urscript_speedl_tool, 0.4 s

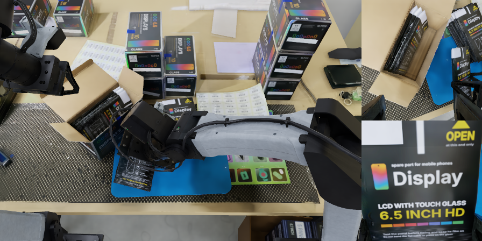R -93 643 349, -44 83 34, 87 49 -8, 92. L -248 460 404, 28 89 36, 95 -20 -25, 64. Camera 731, 1 82 57, 100 -1 0

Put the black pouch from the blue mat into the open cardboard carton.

speedl(in_tool([0.057, -0.054, 0.005, 0.44, 0.17, 0.41]), a=5) # right
rq_move(31) # right
speedl(in_tool([-0.004, 0.061, 0.055, -0.30, -0.06, 0.13]), a=5) # left
rq_move(128) # left
